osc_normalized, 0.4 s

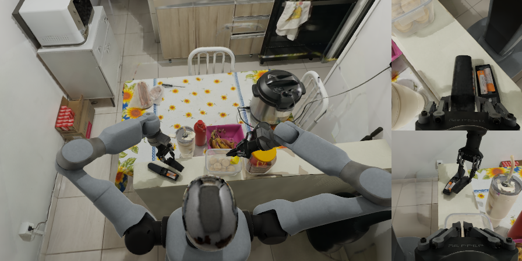R 339 -134 204, 7 74 -67, 100 -9 0, 5. L 390 147 61, -20 -25 -95, -77 64 0, 43. Camera -128 30 1229, 51 -2 -86, -7 -100 -2

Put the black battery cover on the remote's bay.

[0.000, 0.000, 0.000, 0.000, 0.000, 0.000, 0.92, 0.015, 0.040, 0.000, -0.004, 0.008, 0.090, 0.37]
